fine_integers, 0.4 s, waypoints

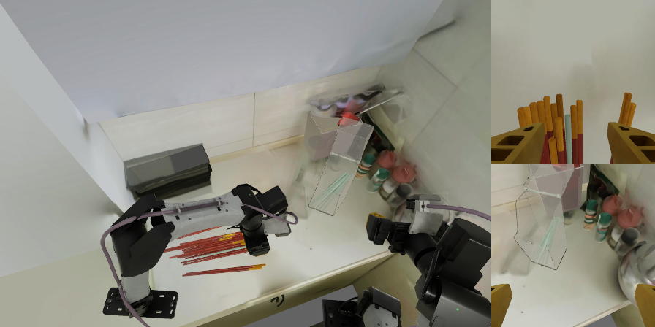R 175 -325 280, 84 0 -54, -1 -100 -1, 94. L 182 -13 56, -3 -17 -98, -96 -26 8, 47. Camera -98 12 875, 56 3 -83, 6 -100 0
17545,-32484,27985,-27521,170,-15027,9400,18237,-1309,5624,23698,-18040,1171,4740

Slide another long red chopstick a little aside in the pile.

17542,-32474,27973,-27529,174,-15015,9400,18497,-1743,5297,23580,-18035,989,4744
